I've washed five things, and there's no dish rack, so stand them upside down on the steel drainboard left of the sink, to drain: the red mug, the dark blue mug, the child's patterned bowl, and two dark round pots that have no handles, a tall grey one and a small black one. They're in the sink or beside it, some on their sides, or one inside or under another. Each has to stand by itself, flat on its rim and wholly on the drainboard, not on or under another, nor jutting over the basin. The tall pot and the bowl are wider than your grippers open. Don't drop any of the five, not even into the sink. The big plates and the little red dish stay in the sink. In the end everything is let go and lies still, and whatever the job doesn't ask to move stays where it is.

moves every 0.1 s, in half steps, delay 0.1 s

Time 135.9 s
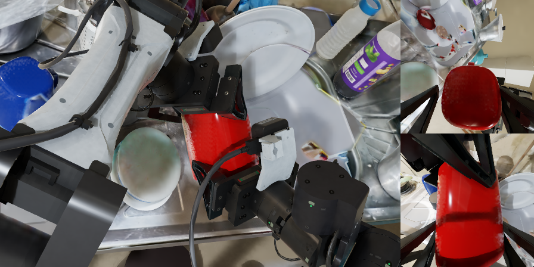C552 R565635327461550577586489550091 L561623333579561504560424475090

R501494504 L499496494502500502460
L499502494500500502460
L499502494500500502460
L499502494
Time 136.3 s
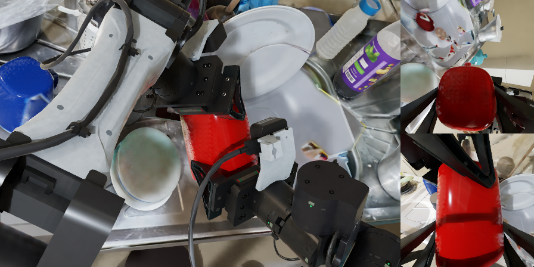C552 R564635327460549577585489551091 L561622332579561505560424474082

L501502496
R502498502 L501502496
R504498503 L501502496
R504498503 L501502496
L501502496
L501502496
L501502496
L501502496
hold
R506502501500504500514
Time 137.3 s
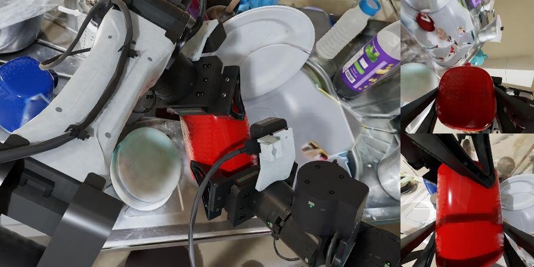C552 R564635327460549577585489551091 L561622332579561506560425474082

R508506501498504498508
R524514492495508493508
R536524477490510486500
R546520452485506479500 L493498503
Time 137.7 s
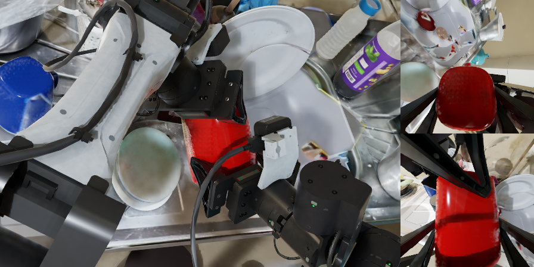C552 R565634327461548579587491549098 L562622331578563505561426473082

R555514432480502473500 L494500501498500498490
R553506431471492465500 L483500507497496504490
R548512437462482458500 L475498514498494510490
R550522475452486456500 L453486529509484522490
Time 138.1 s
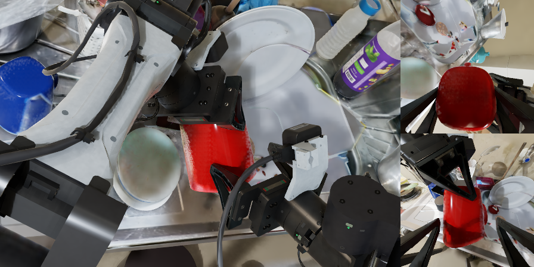C552 R569624321461547579588493548098 L562624329576565503563426476082

R546538503442484455500 L437470543519476533490
R556556541431494463500 L406452544534466544490
R554564557423496476500 L383436536543460551490
R551572561418500493500 L358434514551452552490
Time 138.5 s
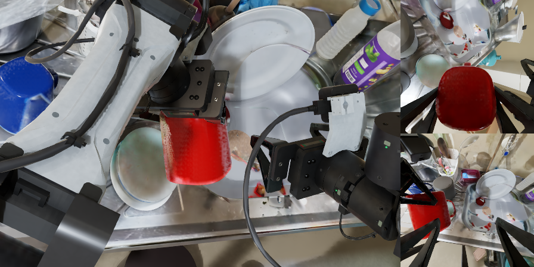C552 R584620333481564574593489534098 L553624331562577513578441480082

R540574557420502510500 L342442500553448553490
R521572534430500518500 L334478486549444550490
R507566509440498521500 L334500490549438548490
R487550480455490517500 L345526496552434544490
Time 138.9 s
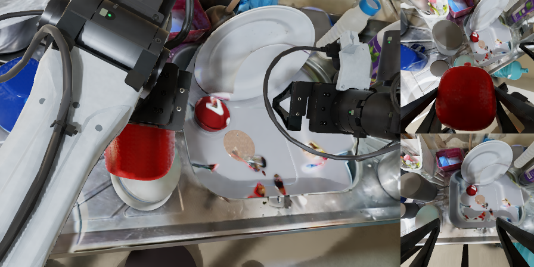C552 R597627350491583555598498520098 L531618324534584541594468488082

R479544466463486515500 L354532504558430541490
R473542455468484511500 L383548512562434534490
R471540453468482509500 L408558520562436528490
R471540453468482509500 L445568528554452518490
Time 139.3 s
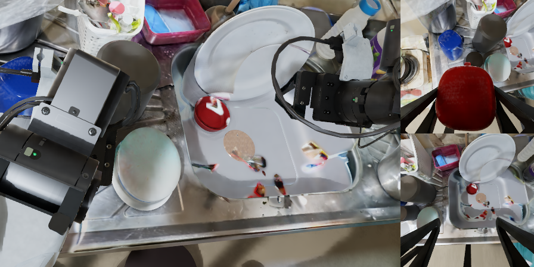C552 R599628353489585552598502517098 L511634313500581559599492510082

R471538453470484508500 L475570531547464511490
R473538453470484508500 L488550537538474504490
R473538453470484508500 L496534536531482499490
R475536456473484506500 L498506540529486496490
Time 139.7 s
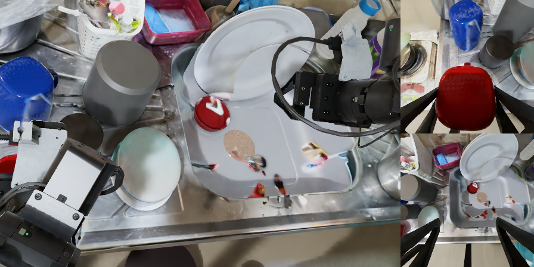C552 R598629352487586549598504519098 L507654309484576564598503520082

R480528460477488505500 L497506532519488495490
R487520468483492503500 L498506524513490496490
R492514476488496502500 L499508518507492497490
R496510485492498501500 L500506516505492497490
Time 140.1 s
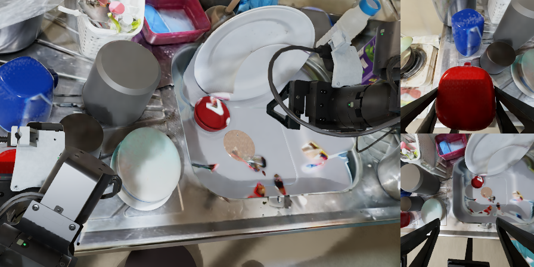C552 R596632348483589541597508523098 L507655312483570569597502523082

R499506492 L500506514505492497490
R501504496 L500506512505492497490
L500506512505494497490
L498506510503494494490
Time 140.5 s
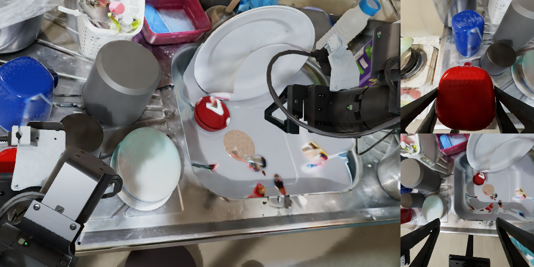C552 R595633346482591538597509524098 L506655312482570569597502523082

L500504510503494494490
L501502508503496494490
L503502507503496494490
L503502505
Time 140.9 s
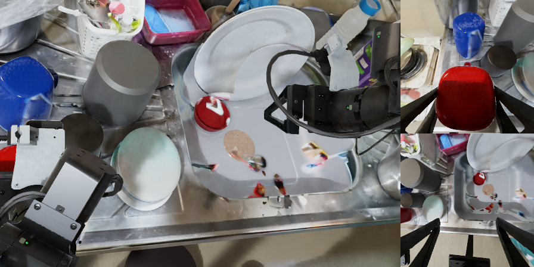C552 R595633346482591538597509524098 L506655313481569570597501525082

L504502503
L504504501
L504504501
L502506498498500498518
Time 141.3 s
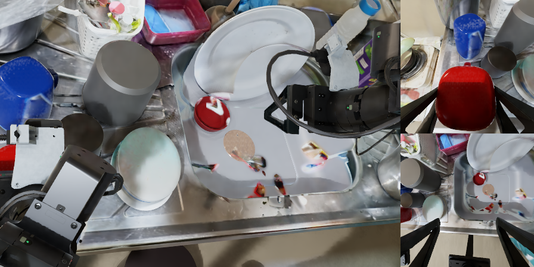C552 R595633346482591538597509524098 L506655313481568570597501526082

L501508496496500497518
L496508485492498499517
L495500479491498503500
L494478463489498504500
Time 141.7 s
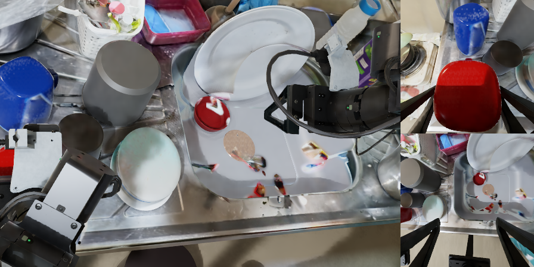C552 R595633346482591538597509524098 L506658312480571567596502527098

L492462448487498506500
L501430441485506506500
L505404442481514507500
L495386455471522502500
